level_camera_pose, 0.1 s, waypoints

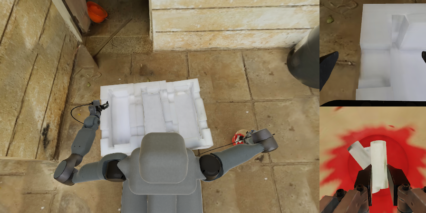R 709 1510 255, 16 97 18, 76 -1 -65, 19. L -494 1313 545, -8 61 79, 99 -1 10, 101. Camera 1568, 0 93 36, 100 0 0
R677877314516597518576499435019 L377828386492561579599499510101

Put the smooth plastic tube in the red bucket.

R676878314515597518576500435046 L376828386493562578599499510101
